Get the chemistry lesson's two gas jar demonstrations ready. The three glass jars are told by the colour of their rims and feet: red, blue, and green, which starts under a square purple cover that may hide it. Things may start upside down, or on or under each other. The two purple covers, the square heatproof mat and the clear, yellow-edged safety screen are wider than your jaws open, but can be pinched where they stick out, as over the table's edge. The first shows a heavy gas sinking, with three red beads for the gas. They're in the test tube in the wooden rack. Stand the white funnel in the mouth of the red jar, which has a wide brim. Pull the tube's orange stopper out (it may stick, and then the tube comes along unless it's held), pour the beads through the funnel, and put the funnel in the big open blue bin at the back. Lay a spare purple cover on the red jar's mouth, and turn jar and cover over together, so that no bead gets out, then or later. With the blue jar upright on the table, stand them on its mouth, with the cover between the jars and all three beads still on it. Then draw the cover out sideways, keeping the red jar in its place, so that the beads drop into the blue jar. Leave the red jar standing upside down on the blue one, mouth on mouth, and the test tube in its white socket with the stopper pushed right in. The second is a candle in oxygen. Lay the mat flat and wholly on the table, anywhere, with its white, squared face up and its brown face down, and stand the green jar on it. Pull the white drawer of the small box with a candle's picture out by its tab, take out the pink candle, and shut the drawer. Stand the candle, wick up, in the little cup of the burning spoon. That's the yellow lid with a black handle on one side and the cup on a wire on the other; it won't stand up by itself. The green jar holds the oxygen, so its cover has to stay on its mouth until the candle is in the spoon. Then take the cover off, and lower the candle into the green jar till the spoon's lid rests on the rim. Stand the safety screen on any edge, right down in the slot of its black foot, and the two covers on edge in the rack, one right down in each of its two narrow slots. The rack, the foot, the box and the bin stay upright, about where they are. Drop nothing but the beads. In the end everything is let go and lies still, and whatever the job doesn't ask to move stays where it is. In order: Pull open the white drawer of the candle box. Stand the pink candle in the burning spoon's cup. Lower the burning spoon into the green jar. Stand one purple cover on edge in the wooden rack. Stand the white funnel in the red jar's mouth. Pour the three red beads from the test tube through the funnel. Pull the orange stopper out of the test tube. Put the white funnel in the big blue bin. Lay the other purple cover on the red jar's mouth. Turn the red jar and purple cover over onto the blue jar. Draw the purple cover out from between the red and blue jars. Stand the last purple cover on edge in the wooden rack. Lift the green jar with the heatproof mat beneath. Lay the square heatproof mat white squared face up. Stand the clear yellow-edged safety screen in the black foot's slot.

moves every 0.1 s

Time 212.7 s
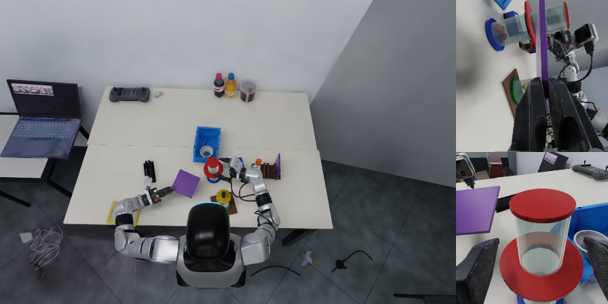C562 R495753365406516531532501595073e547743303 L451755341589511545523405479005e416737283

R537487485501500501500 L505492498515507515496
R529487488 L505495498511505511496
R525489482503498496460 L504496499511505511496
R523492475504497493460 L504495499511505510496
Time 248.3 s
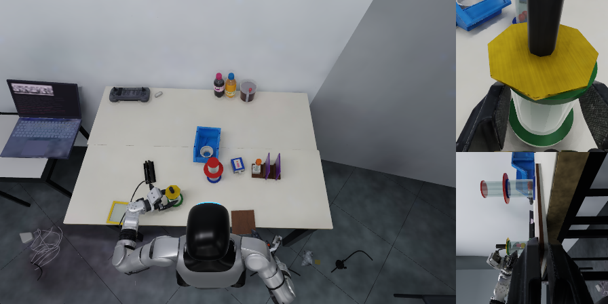C562 R533784303449499586500600501006e553741244 L449767336580536548552498414052e416739270

R501476504501500495494
R500470511505499488494
R500470520509498483494
R500472524510498479494
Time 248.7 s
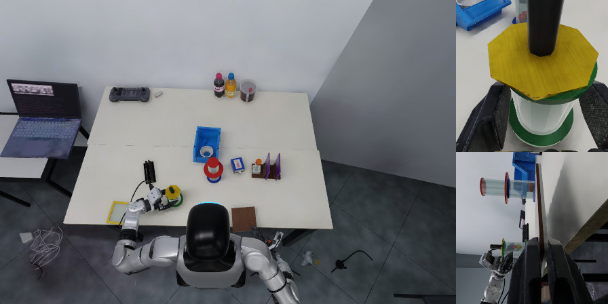C562 R533777306449506586515599502006e554735240 L449767336580536548552498414052e416739270

R500474522510497477494
R500474522510497477494
R500474523511497476494
R500475524511497476494e500498499
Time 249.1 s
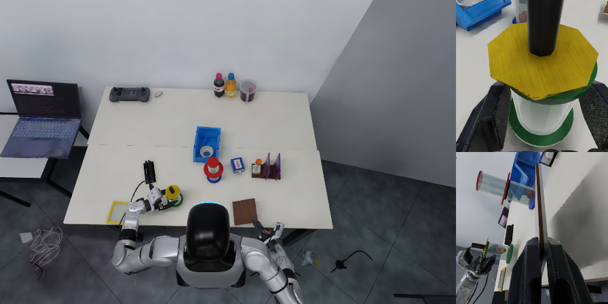C562 R534771313449513585540591510006e556732239 L449767336580536548552498414052e416739270

R499475524511497476494
R500477524511498477494
R498479524512497477494
R499479526513497476494
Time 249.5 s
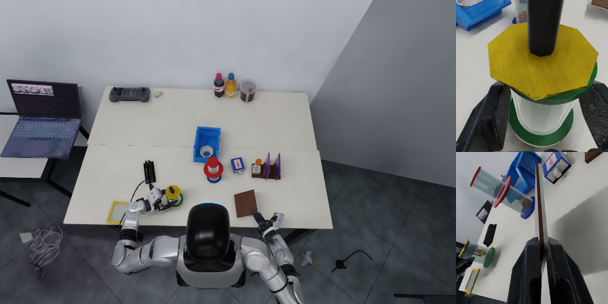C562 R534766321451519585562576518006e556733241 L449767336580536548552498414052e416739270

R499480526513497476494
R499481526513498477494
R499482526514498477494
R498483526514498477494
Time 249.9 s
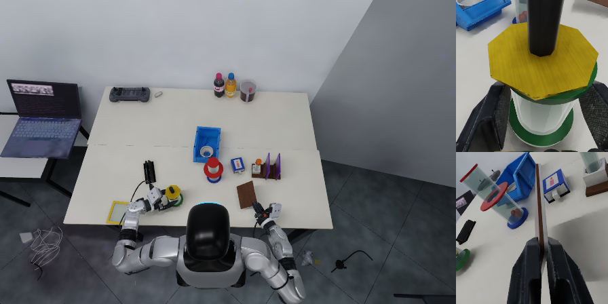C562 R535762330455522587579555527006e559735245 L449767336580536548552498414052e416739270

R497484526514497477494
R497485523513497478494
R498486520513497477494
R498487516513497477494
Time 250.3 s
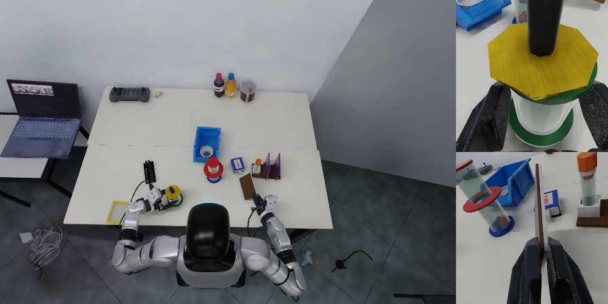C562 R535759337459523588590529534006e561737251 L449767336580536548552498414052e416739270

R497487515513497477494
R498487511513497477494
R498487509513496477494
R498487505513496477494
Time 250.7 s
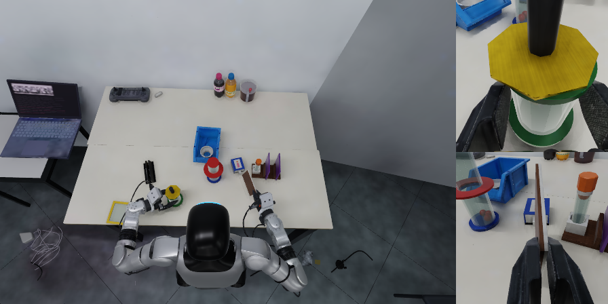C562 R535758340463525590593501538006e562738254 L449767336580536548552498414052e416739270

R497486503514496477494
R498487499514496477494
R498488496514496476494
R498489493513495476494
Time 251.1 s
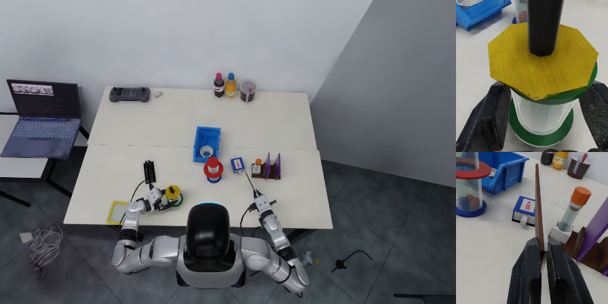C562 R536757339467524591588473539006e563736253 L449767336580536548552498414052e416739270

R498489490513495476494
R498490488513495477494
R497491486514495477494
R496492485514493478494
